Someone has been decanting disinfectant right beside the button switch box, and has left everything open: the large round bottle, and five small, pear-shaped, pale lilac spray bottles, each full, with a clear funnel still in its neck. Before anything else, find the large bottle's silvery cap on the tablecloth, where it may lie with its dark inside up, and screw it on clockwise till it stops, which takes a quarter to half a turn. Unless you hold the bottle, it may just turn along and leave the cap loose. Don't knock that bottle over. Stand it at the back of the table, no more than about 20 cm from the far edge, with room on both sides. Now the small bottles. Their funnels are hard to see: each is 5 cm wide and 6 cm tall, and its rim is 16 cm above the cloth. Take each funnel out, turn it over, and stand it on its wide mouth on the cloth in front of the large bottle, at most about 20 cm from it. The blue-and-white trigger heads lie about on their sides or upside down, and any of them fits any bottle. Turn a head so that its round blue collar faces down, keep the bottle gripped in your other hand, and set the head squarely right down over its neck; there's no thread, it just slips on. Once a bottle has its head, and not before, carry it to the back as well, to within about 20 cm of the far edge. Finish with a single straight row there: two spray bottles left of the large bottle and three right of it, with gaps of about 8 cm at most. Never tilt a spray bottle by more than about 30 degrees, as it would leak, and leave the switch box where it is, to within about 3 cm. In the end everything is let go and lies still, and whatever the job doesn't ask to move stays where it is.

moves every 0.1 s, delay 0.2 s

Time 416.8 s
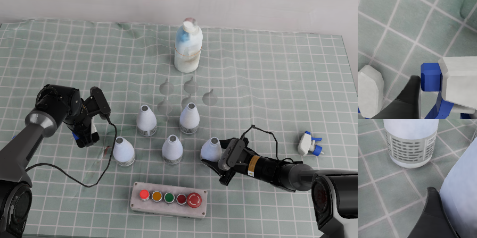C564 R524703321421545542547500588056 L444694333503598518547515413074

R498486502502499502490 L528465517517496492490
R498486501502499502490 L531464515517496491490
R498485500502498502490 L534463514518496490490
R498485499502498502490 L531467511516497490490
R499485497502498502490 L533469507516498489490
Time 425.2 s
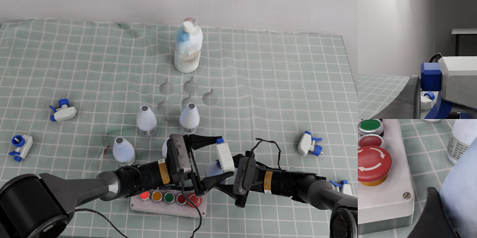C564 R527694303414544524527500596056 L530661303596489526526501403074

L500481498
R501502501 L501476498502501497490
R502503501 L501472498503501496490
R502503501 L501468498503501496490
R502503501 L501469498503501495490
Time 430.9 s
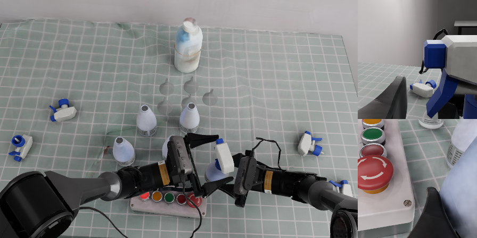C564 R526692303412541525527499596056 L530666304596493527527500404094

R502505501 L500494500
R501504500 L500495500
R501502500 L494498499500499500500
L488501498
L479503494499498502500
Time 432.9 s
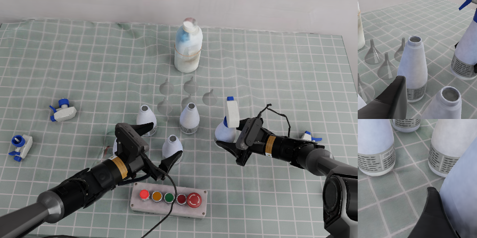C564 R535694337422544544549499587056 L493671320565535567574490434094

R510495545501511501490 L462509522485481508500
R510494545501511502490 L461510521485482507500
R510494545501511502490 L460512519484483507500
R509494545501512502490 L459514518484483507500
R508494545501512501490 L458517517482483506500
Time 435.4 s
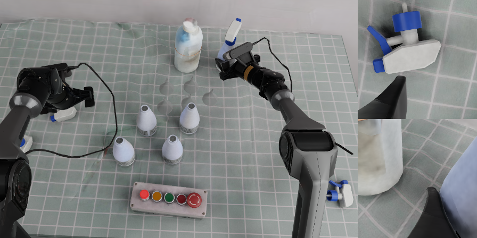C564 R540701402453545576585502552056 L428695350501597522598494520094

R502491506503502499490 L484508498491496500500
R502492506504502499490 L484508498491496500500
R501493505503502499490 L485508497492496500500
R502494505503502499490 L487507497493496500500
R502496504502502500490 L488507497493497500500
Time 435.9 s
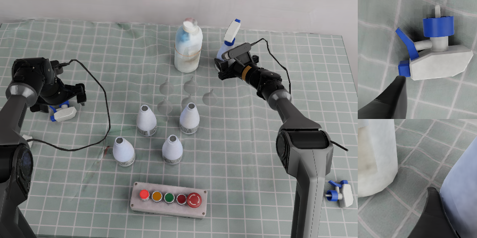C564 R540703403453544577586502551056 L422697352500599514597497526094

R502497504502502500490 L489506497494497500500
R502499504 L489506496494497499500
R502499503 L490506496494497499500
R502499503 L493505496495498500500
R502499502 L496504495496499500500
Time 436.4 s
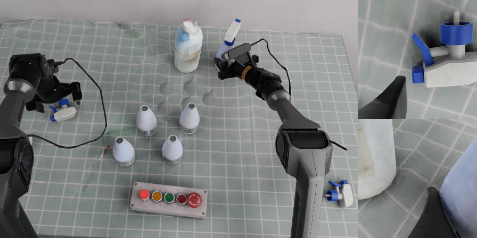C564 R540703404453543577586502551056 L419699353499600510596498529094

R502499502 L498503495497499500500
R502499502 L498502495497499500500
R502499502 L498502495497499499500
R502499502 L498502495497499499500
R502499502 L498502496
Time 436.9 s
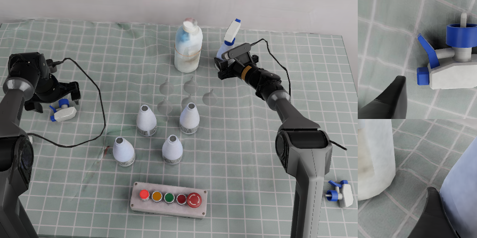C564 R540703404453543578586501551056 L418699352499600508595499530094

R502499501 L498502498
R501499501
hold
hold
hold
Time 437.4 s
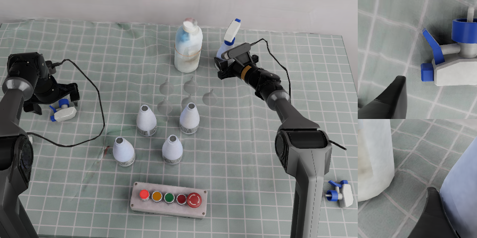C564 R540703404454543578586501550056 L417700352499600506595499530094

hold
L501509501498500500500
L502517503497499499500
L503522503496499499500
L503516502497499499500
L503512502
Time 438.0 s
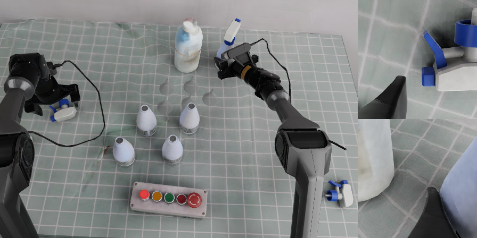C564 R540703404454543578586501550056 L417704352499600503595500531094

L503510503
L503510503
L503511503
L503511502
L503512500
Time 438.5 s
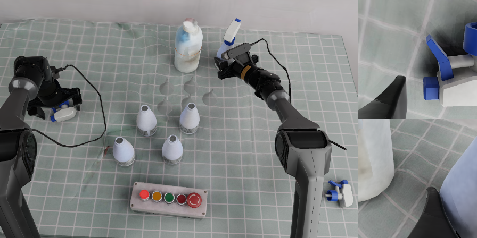C564 R540703404454543578586501550056 L417708352499600501595500531094

L504512500
L504510500
L503507500
L503505500
L503503500
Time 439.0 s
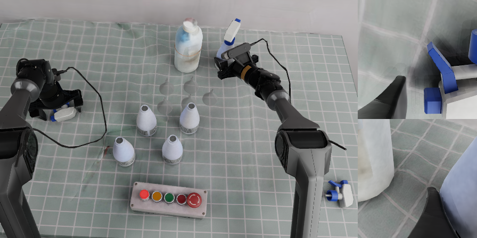C564 R540703404454543578586501550056 L417711352499600501595500532094

L503503499
L503503499
L503503500
L503501500500500500469
L503500500500500500469
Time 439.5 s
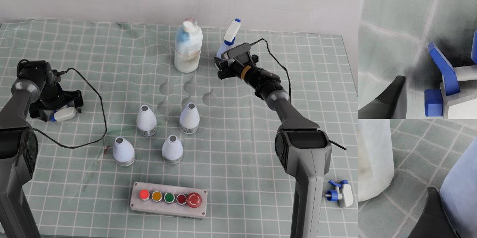C564 R540703404454543578586501550056 L417712352499600501595500532087

L502500500500500500482
L501500500500501500490
L501500500500501500490
L501500500500501500490
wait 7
R500500500500500500522 L500495499
R500500500500500500522 L500489500
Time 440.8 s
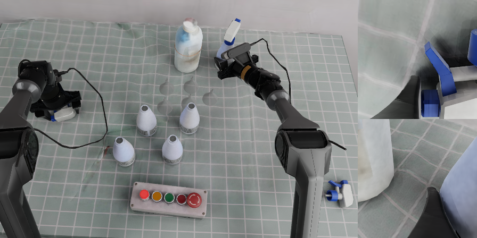C564 R540703404454543578587501550059 L418712352499600501595500532074

R500500500500500500515 L500481499
L500473500
R503499495 L509463504505497497490
R505497491 L519458508509495494490
R504497491 L517466508508496494490
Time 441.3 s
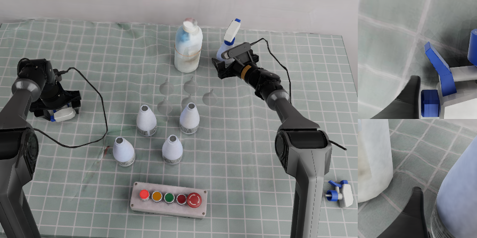C564 R540702404455543578587501550076 L419708351500600500595500532074

R507496486 L522468509508495492490
R511494481 L526468509508493490490
R509495483 L521471508507494492490
R508491480501499502477 L524469510508493491490
R507487476501499503477 L527467511509493489490
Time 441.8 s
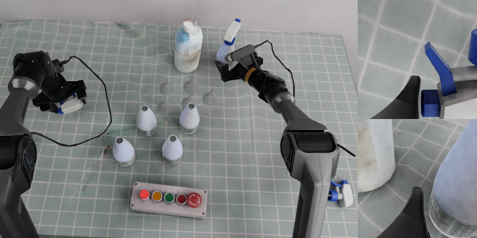C564 R544699399456543579587500549076 L428698354511599510592486537074

R504490479501498503488 L522471510507494491490
R494484480502499507500 L522470510507494491490
R484479478503499511500 L523470510507494491490
R480477477504499513500 L522470510507494491490
R472474477505499515500 L524468510508494490490
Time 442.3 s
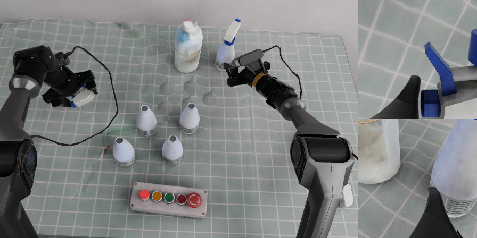C564 R545693391455539580588504548054 L438691356522596516586473542074

R467474478505499515500 L525467511509493490490
R468477480505499514500 L524468512509493490490
R467477480506499514500 L525468513509493490490
R467476480506500515500 L525467513509493489490
R469477481506500514500 L523468512509493490490
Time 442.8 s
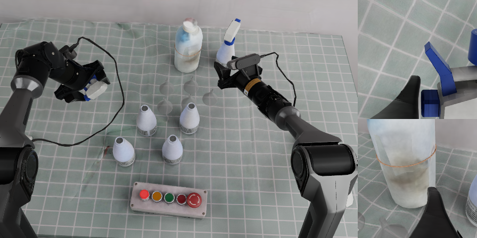C564 R534683384450525583586517547054 L449683359533591524579459546074

R468476481506500515500 L524466512509493490490
R468476481506500515500 L525465513510493489490
R470478482506500514500 L523467512509494490490
R469477481506501514500 L523465513509494489490
R469476481507501515500 L524465512509493489490
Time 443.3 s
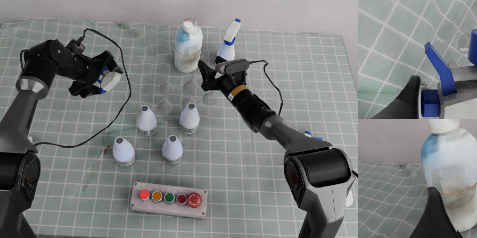C564 R521674377448509585582531548054 L459675362543584534569445548074

R471477482507501514500 L523465512509493489490
R471477481507501514500 L523464512509493489490
R470476480507501514500 L524464512509493489490
R472478480506501514500 L522465511509494489490
R472478480506502514500 L523463511510494489490
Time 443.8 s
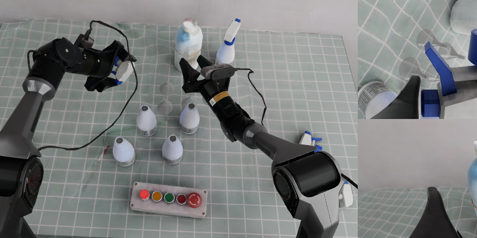C564 R508665371449492586576542549054 L470667365551575542557434549074

R474479481506502513500 L522464511510494489490
R476480482506502512500 L520465510509494490490
R482485487505502509500 L514469508507495492490
R486488490505502507500 L510472507507496493490
R488491493504502506500 L508473507506496494490
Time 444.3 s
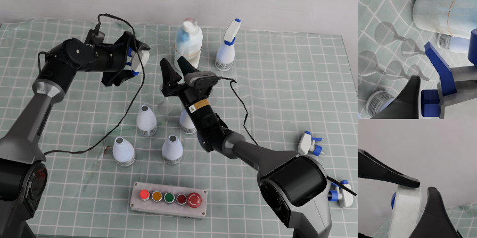C564 R496656364454477586569552551054 L480660367557565550544424548074

R488493493504502505500 L508474506506496494490
R489494494503501504500 L507476505506497495490
R491496494503501503500 L505478505506497495490
R493498496503501502500 L503479504505498496490
R494498496503501502500 L502479504505498497490
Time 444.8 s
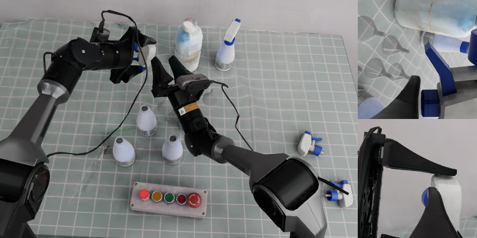C564 R492653361457472586566555551054 L483657369558561554539421547074

R493498496503501502500 L503480503505498497490
R492497495503501503500 L503479504505497497490
R493498496503501502500 L502479504505497497490
R496499497 L501480503505498497490
R498501499 L499481503505499498490
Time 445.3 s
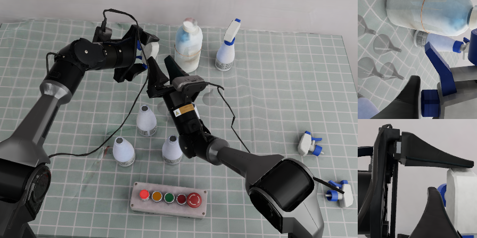C564 R489651360459469586564557552054 L485655369559559555536419547074

R498502499 L498482503505499498490
R498502499 L498482502504499499490
R498502499 L498483502504499499490
R498502500 L498485502504499499490
R499501500 L498491501
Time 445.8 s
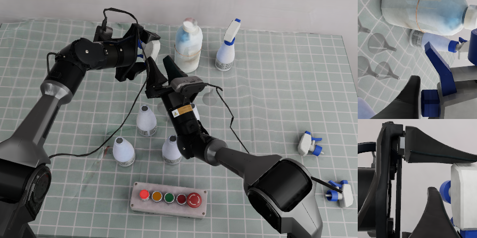C564 R489651360459468585565556552054 L485652370560556557534418545074

L498496501
L498499501
hold
hold
R496498508501498501500
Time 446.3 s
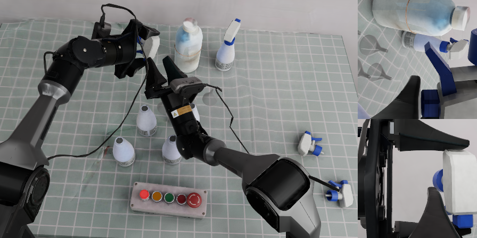C564 R489651360459468585565556552054 L485650370560555558534417544074

R493497514501497502500
R493497517501496502500
R495499514500496501500
R496501512
R495501511
R495500510
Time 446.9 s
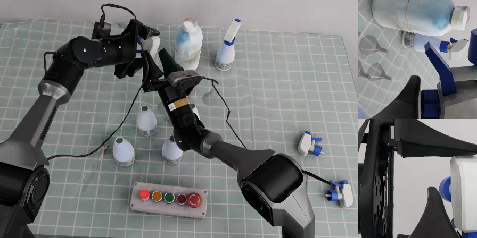C564 R486649365457464583561556556054 L485650370560555558534417544074

R496500510
R498500508
R498501508
R497501509
R498502507
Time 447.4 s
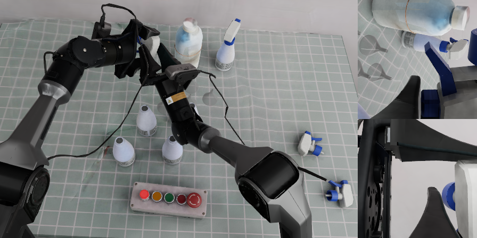C564 R485648368457463583561556556054 L485650370560555558534417544074

R499503505
R500503503
R500503502
R500502502
R500503502
R500502502
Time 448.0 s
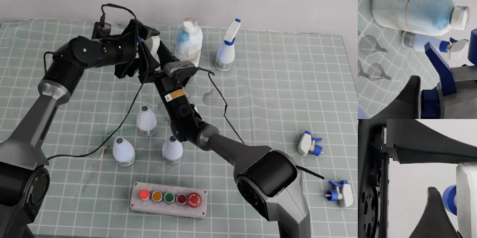C564 R484648369457464583561556556054 L485650370560555558534417544074

R501501501499500500460
R500500501500500500460
R500499500500500500474
R501500500500501500488
R501500500500501500488
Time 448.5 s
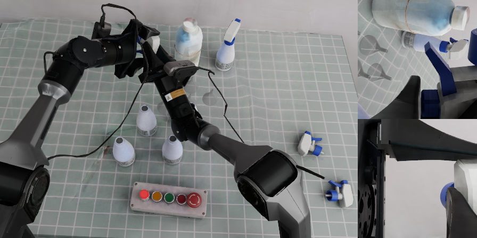C564 R484648369456465583561556556026 L485650370560555558534417544074

R500500500500500500488
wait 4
L500500500500500500521
L500500500500500500521
L500500500500500500514
hold
hold
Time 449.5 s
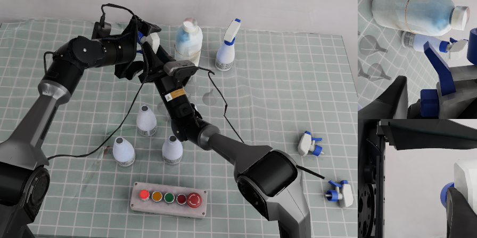C564 R484649369456465583561556556026 L485650370560555558534417544094

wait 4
L497497497
L494494493
L488489487
L484488482
L478494475500500506488
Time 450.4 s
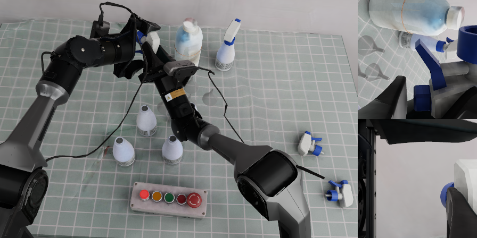C564 R484649369456465583561556556026 L484647369560553560533416542094

L475501471502499510488
L473510469506497516493
L472516471508496520500
L472520473511495521500
L474521473512495522500
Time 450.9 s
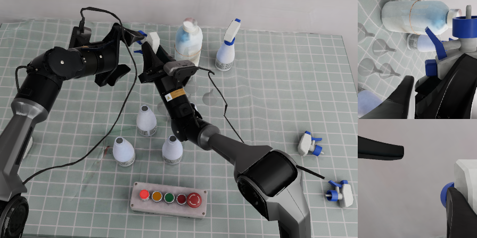C564 R484649369456465583561556556026 L473644358551556565542418538082

L478522472512497522500
L480522471513498521500
L483524471513500520500
L487525471514502520500
L492527471514505519500
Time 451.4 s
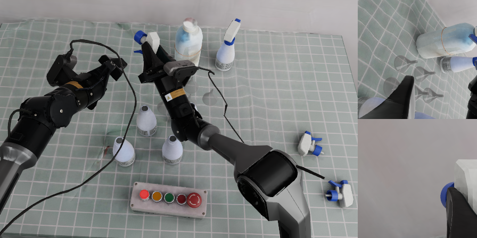C564 R484649369456465583561556556026 L463652346532554578563427525082

L496528471514508518500
L498528471514510516500
L500528472514512515500
L500526474513514515500
L502518482508512510500
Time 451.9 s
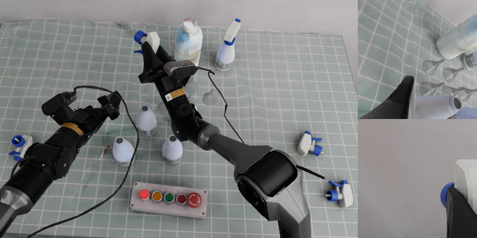C564 R484649369456465583561556556026 L459663332528543586581442502082

L503519481507513509500
L501522478507515510500
L500528474508517512500
L501530473508519513500
L502529474507519513500
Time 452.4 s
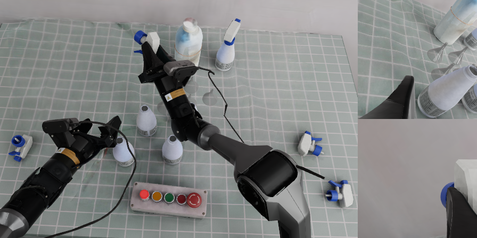C564 R484649369456465583561556556026 L458671324539536584587456478082

L502529476507520514500
L502532478505520515500
L503536480504520515500
L503538482503520515500
L504537485503518514500
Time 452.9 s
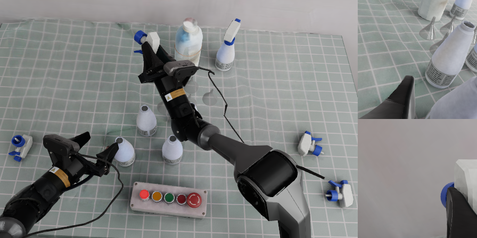C564 R484649369456465583561556556026 L457679317552535578585475454082

L504533488502516512500
L503529489501513510500
L502520492499509505500
L503518492499507504500
L503517492498506503500
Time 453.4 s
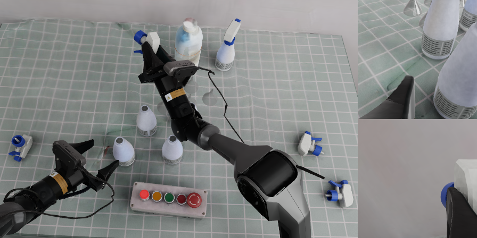C564 R484649369456465583561556556026 L458689314561539569577493436082

L503518493499506504500
L502517493498506503500
L502517492498506503500
L502516492498506503500
L503515493498505502500
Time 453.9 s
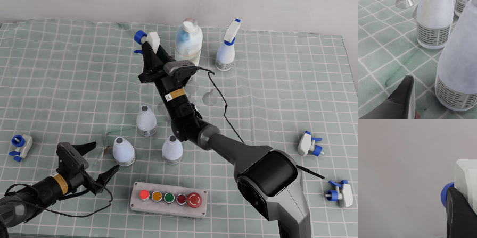C564 R484649369456465583561556556026 L458693313563541566572499431082

L503511494498503501500
L502508495497502500500
L502507495497501499500
L502506495497501498500
L502506495497501498500
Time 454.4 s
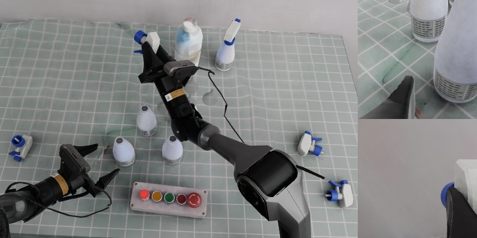C564 R484649369456465583561556556026 L458695312564542564569503428082

L502506495496500498500
L502505496497500499500
L502504496
L501503497
L500502498
